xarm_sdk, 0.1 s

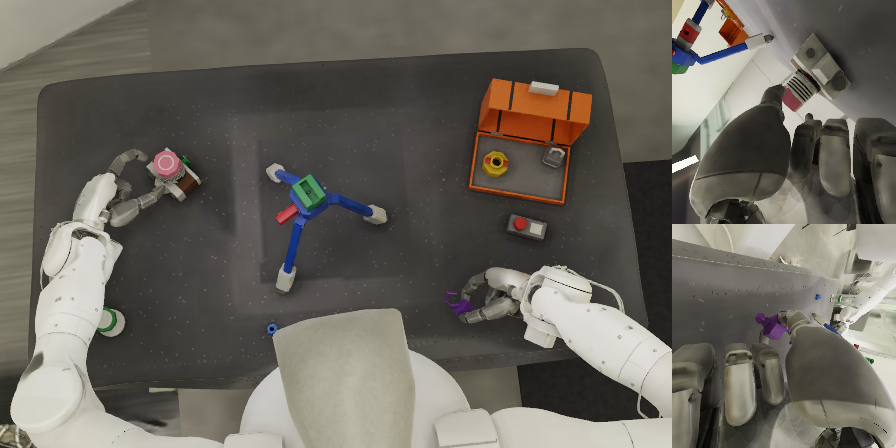R 254 -231 71, -37 64 -67, -69 30 66, 29, tips -48 -79 196, -45 -115 195, -23 -77 97, -4 -81 91, 15 -88 82. L 568 336 79, 37 -78 -51, 90 43 0, 59, tips -50 64 200, -49 134 199, -21 75 100, -1 76 94, 18 83 84. Camera 75 26 1538, 24 -2 -97, -10 -100 0
right.set_servo_cartesian([253.6, -230.9, 70.9, 135.5, 19.3, -131.7])
right.set_gripper_position(264)
right.move_thumb(-48.1, -78.7, 195.5)
right.move_index(-45.3, -115.1, 195.0)
right.move_middle(-23.1, -77.5, 96.9)
right.move_ring(-3.6, -80.6, 90.8)
right.move_little(15.4, -87.6, 81.9)
left.set_servo_cartesian([567.6, 336.4, 78.5, -179.8, 59.7, 115.8])
left.set_gripper_position(507)
left.move_thumb(-50.5, 64.4, 200.0)
left.move_index(-49.2, 134.4, 199.5)
left.move_middle(-20.5, 75.3, 100.4)
left.move_ring(-1.0, 76.0, 94.3)
left.move_little(18.2, 82.8, 84.4)

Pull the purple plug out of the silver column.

right.set_servo_cartesian([262.8, -240.8, 69.0, 139.7, 17.7, -127.8])
right.set_gripper_position(153)
left.set_servo_cartesian([567.6, 336.6, 78.6, -179.9, 59.7, 115.7])
left.set_gripper_position(526)
left.move_thumb(-50.2, 65.0, 200.0)
left.move_index(-48.9, 133.6, 199.4)
